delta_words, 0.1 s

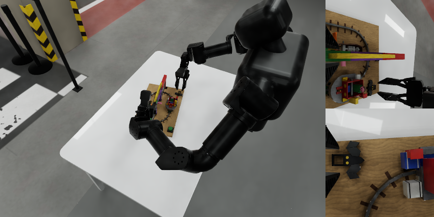R 129 1036 1024, -9 97 -24, -94 0 33, 32. L -57 891 766, 21 51 84, 97 1 -25, 18. Camera 1082, 0 78 63, 100 0 0

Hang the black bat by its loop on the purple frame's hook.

R down 6 near 2 tipaway 0 close 1 L right 0 tipaway 0 open 1
